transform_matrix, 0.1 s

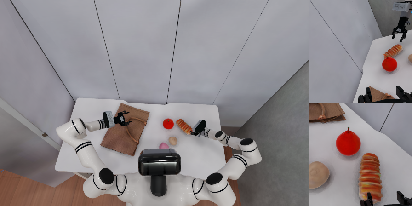R 453 -260 86, 50 31 -81, 75 -62 23, 55. L 441 209 247, 52 -71 -48, -85 -33 -42, 55. Camera -108 29 1351, 52 1 -85, 5 -100 2
right matrix: 0.430 0.755 0.496 0.453 0.725 -0.616 0.310 -0.260 0.539 0.226 -0.811 0.086; gripper: 0.055
left matrix: -0.134 -0.845 0.517 0.441 -0.623 -0.334 -0.707 0.209 0.771 -0.417 -0.482 0.247; gripper: 0.055

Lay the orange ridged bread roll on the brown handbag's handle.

right matrix: 0.357 0.812 0.462 0.448 0.777 -0.533 0.335 -0.258 0.519 0.240 -0.821 0.086
left matrix: -0.135 -0.845 0.517 0.441 -0.624 -0.333 -0.707 0.209 0.770 -0.418 -0.483 0.247
